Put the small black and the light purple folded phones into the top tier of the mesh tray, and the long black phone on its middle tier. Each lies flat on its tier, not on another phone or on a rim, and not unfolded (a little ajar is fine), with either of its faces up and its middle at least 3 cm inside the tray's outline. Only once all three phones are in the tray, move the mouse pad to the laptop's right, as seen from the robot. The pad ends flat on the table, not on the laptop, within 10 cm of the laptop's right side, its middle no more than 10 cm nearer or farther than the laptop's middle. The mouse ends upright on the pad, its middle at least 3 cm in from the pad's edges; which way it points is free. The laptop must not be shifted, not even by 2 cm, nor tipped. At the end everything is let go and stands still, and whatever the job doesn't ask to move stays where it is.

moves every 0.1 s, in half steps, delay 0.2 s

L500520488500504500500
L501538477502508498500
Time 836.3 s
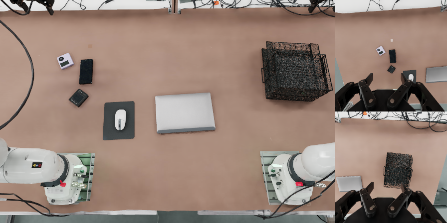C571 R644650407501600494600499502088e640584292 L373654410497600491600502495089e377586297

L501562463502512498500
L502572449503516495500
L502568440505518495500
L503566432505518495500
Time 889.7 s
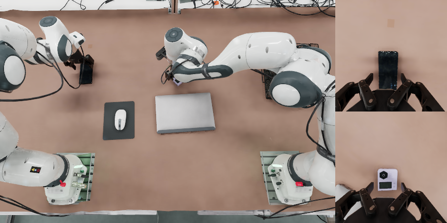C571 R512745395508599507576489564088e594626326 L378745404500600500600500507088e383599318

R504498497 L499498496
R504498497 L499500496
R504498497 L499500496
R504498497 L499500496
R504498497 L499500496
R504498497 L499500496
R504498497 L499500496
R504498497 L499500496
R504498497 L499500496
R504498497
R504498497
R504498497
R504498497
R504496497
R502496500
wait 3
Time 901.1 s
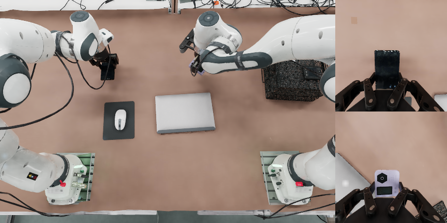C571 R541724395505600508560491579076e614601317 L419735399502600499600498504073e393595310

R599454474501488496490 L579504525503500505490
R603454473501488496490 L583508526503500505490
R604454471502486498490 L585510526503500505490
R611452471502486498490 L595510526
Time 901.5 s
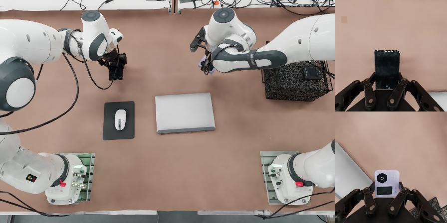C571 R553719394505600507555491583076e620595311 L431733398502600499600498503073e396596310

R599456474504488497490 L581510526
R601454473503488495490 L585510526
R602454471504488497490 L589510527503500505490
R608452470504486497490 L597510527
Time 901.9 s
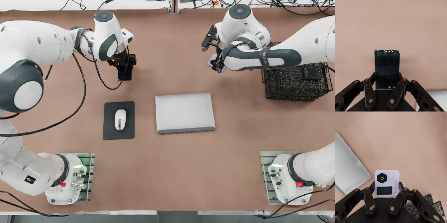C571 R564715393504600507550492586076e624591305 L443733398502600499600498503073e400598311

R596458472504488497490 L583510526
R600456471503488495490 L587510525
R604456471503488495490 L591512526
R611454473503488495490 L599510525503500505490
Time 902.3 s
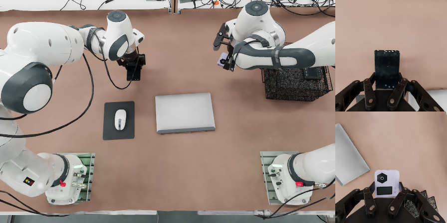C571 R574710392503600507544492589076e628587298 L455733397502600499600498502073e405600312

R599458476505490495490 L585510526
R603458475505490495490 L591512524
R605458473504488497490 L593514526
R612458471504486497490 L603514526
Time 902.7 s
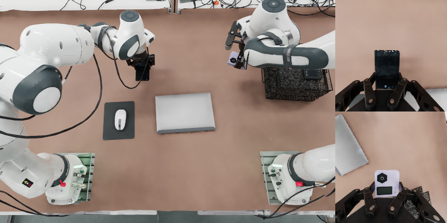C571 R585706391503600508539492592076e630584291 L466733397502600498600498501073e409604314

R600462471503490495490 L587514525
R602464471503490495490 L591518524505500503490
R604464469503490495490 L595522524
R612464467501488496490 L603524524
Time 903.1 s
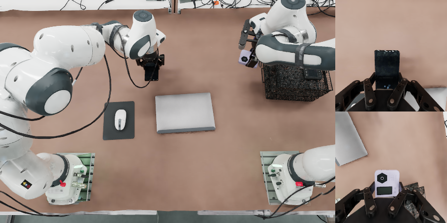C571 R597702391502600509533491594076e632582284 L478733397502600498600498501073e414608315

R598468468501490496490 L588524523503500505490
R599468466501490496490 L590534522505500505490
R603470463501488496490 L591546524505500505490
R610470461500488498490 L597554523505498503490
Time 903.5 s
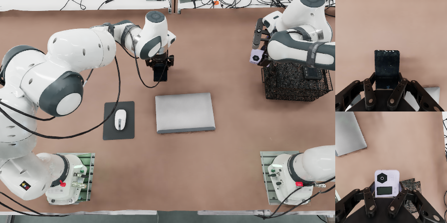C571 R609699390502599510527490596076e634581279 L490735396501600498600498500073e420614317

R594474462500490498490 L580548522505498503490
R596478462500490498490 L568558523505498503490
R598482462499490496490 L554564524505498505490
R606484460499488496490 L549572523505498505490
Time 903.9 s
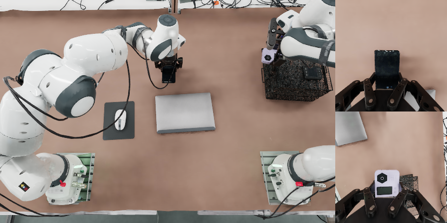C571 R621697390501599511521490597076e636581275 L500740396502600497600498499073e425622319

R588484462500490498490 L539560521505498503490
R590490461500490498490 L533554520505498503490
R592496461500488498490 L524548518507498503490
R600502461500486498490 L520546518507498503490
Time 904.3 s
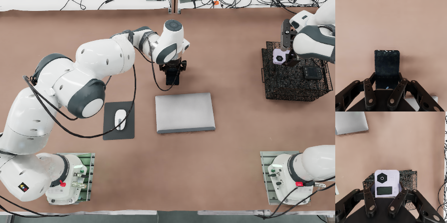C571 R633697388501599510515490598076e638581273 L504748397501600497600499499073e428629321

R581500465500490498490 L520538516507498503490
R565524468502494500490 L520530518507498503490
R547548472502494500490 L522522518509498502490
R540568474 L520516516508498500490
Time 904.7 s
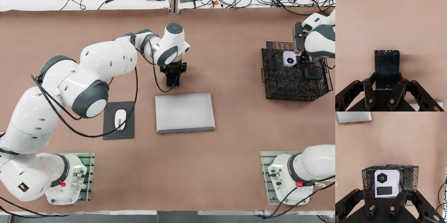C571 R645699386500600509510491599076e639581273 L504752397500600496600500499073e429632322

R532560477 L520514516508498500490
R525558481 L517514515508496500490
R518552486 L517514513506498501490
R514548487 L512514510
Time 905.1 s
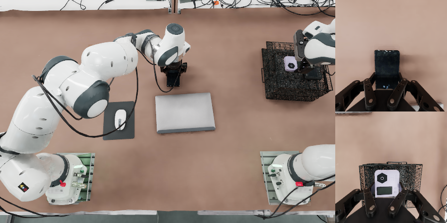C571 R648707385500599510508490599076e640581276 L505752398500600498600500499073e430633322

R514544487 L508510509
R513536485 L501504506
R513528485 L497498505
R513522485 L496496503
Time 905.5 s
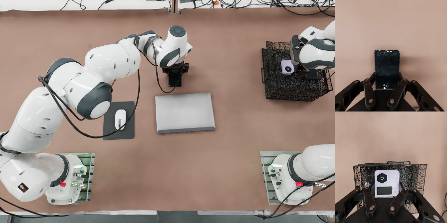C571 R648714385500599510508490599076e640581281 L507754399500600500600500500073e431636322

R513520485 L494496501
R513520485 L494498499
R513520483 L494498499
R513516483 L495498497
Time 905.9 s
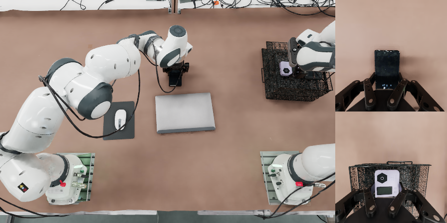C571 R648718385500599510508490599076e640582284 L507754399500600500600500500073e431636322

R513510483 L497498496
R513506483 L497498496
R513502483 L497498496
R513500483 L497498496
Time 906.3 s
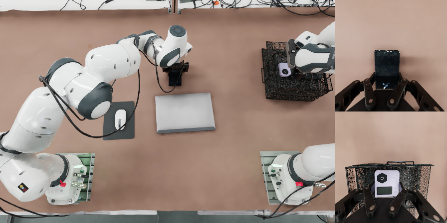C571 R648720385500600510508490599076e641582286 L507754400500600500600500500073e431636322

R513500483 L497498496
R513500483 L497498496
R511498485 L497498496
R508496488 L497498496
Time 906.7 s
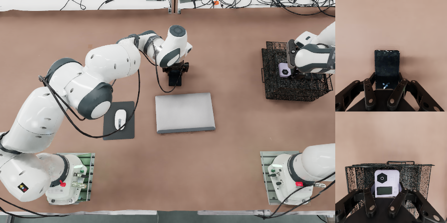C571 R649720385500600510508490599076e641582286 L507754400500600500600500500073e431636322

R504494491 L497498496
R502494491 L497498496
R500494492 L497498496
R499494494 L497498496
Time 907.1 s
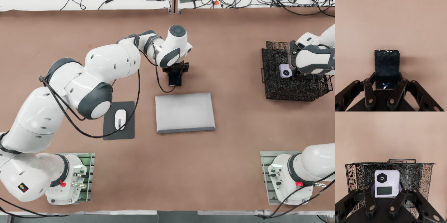C571 R650721384500599510508490599076e641582285 L507754400500600500600500500073e431636322

R497494496 L497496496
R498494500 L500496498
R498496502 L500496498
hold
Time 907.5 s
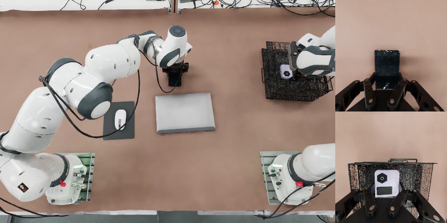C571 R650720383500599510508490599076e641582284 L507754399500600500600500500073e431636322

hold
hold
hold
hold
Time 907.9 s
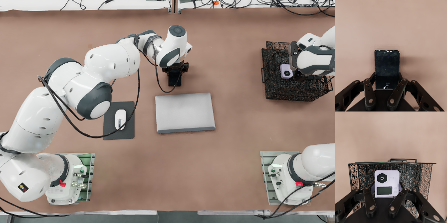C571 R650720383500599511508489599076e641582284 L507754399500600500600500500073e431635322

R498500500500500500514 L500500500500500500516
R498500500500500500512 L500500500500500500516
R498500500500500500512 L500500500500500500516
R498500500500500500510 L500502500500500500510
L500506498
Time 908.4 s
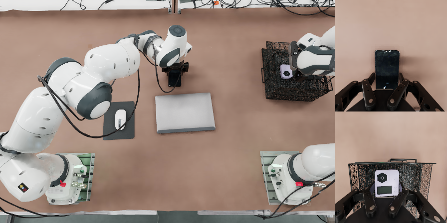C571 R650719383500599511508489599088e641582284 L507753399500600500600500500089e431635322

R498504498 L497512496
R498506498 L497512496
R498506498 L500508498
R498506498 L502506502
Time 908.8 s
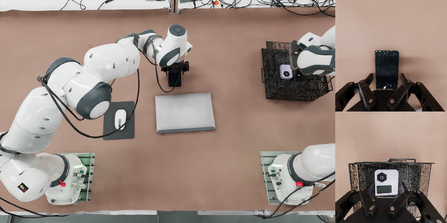C571 R650719383500599511508489599088e641582283 L507753399500600500600500500088e430635322

R498506498 L503504504
R498504500 L503504504
R498484500 L502484502
R498464500498504498500 L502464502
R482430504498512498500 L490434490
R469398508500522500500 L475406479
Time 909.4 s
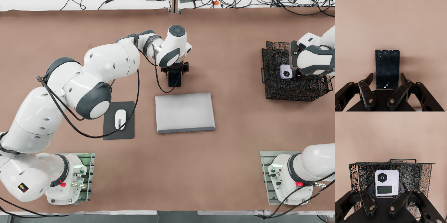C571 R650719383500600510508490599088e640582282 L507753399500600500600500500088e430633321

R447400511500528498500 L455404458
R431414510502530498500 L435414440
R420434510502530498500 L422430428
R444462507499522496500 L435454442
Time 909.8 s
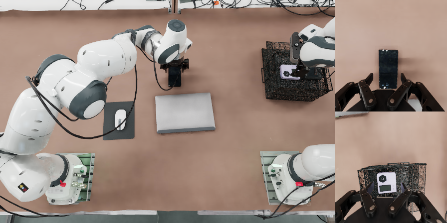C571 R643706384500600508518492598088e639581276 L504742397500600500600500500088e427625319

R445480511499522496500 L435468442
R442490514499524496500 L435476442
R426494519499528496500 L428480435
R440498518499522496500 L440480447
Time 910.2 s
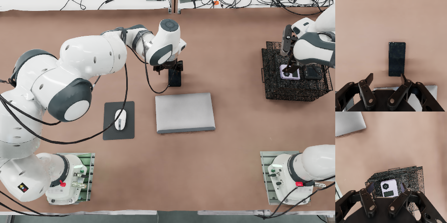C571 R631702384501600508529492595088e637581273 L495736388498600499600502500088e422613313

R437504523499522496500 L438480445
R436512527497524496500 L435478442
R424516530497528496500 L430482437
R441516530497522496500 L443482448
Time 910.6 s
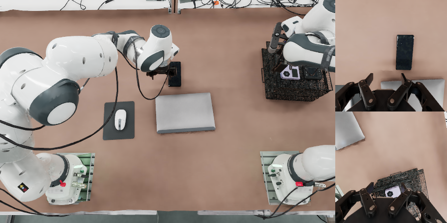C571 R620701384501600508540492592088e635581274 L487735381498600499600502500088e418605309

R439518531497522496500 L440482445
R437520531497524495500 L437480443
R425522534499528494500 L432482436
R441518530499522494500 L445482448
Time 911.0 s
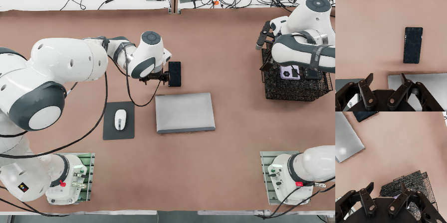C571 R608703385501600506550494587088e634581279 L478735373498600499600502500088e413599304

R437522531499522496500 L442480446
R435524534499524496500 L440478445503502495500
R426526536499526496500 L433478440503502495500
R439524533499520494500 L445480452503502495500
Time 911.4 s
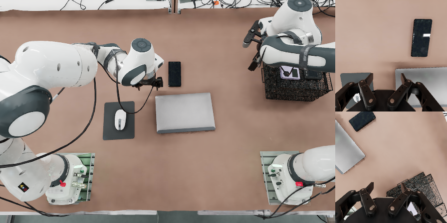C571 R597705387501600505559495580088e632582285 L470735365497600499600503501088e408594299

R435526534499522494500 L443478450503502493500
R431528534499524496500 L440478447503502493500
R422532536499528496500 L433480442503502493500
R437528533499522496500 L447480452503500493500
